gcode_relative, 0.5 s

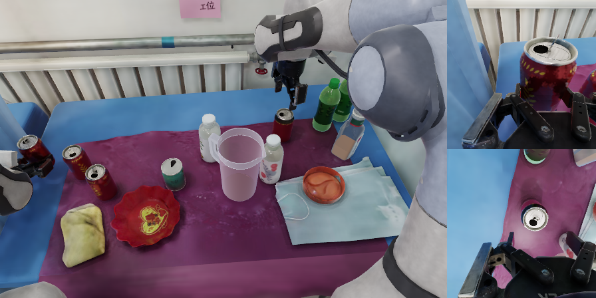R 640 -259 176, 0 0 -100, -95 -32 0, 88. L 547 504 86, 90 -12 -42, -12 -99 2, 66. Camera -70 -38 818, 64 -2 -77, -6 -100 -2

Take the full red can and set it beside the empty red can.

T1 G91 G1 X1.9 Y-5.8 Z-7.7 A0.0 B0.0 C-0.1 S88.0
T2 G91 G1 X0.3 Y-0.3 Z-25.0 A0.2 B-0.1 C0.1 S25.6
